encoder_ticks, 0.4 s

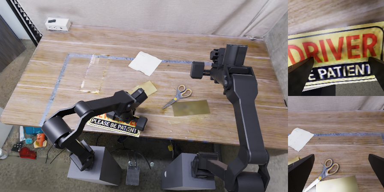R joints 1 70 74 -44 -1 1, 354 -246 277, 76 3 -65, 1 -100 -2, 86. L joints -41 92 50 -47 -1 -23, 189 86 15, 1 0 -100, -31 -95 -1, 86. Camera -103 3 838, 48 1 -88, 7 -100 2
2056,2849,2887,1545,2036,2054,86,1582,3097,2613,1508,2042,1782,86

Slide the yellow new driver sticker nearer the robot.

2056,2849,2887,1545,2036,2054,86,1543,3133,2658,1506,2049,1679,86
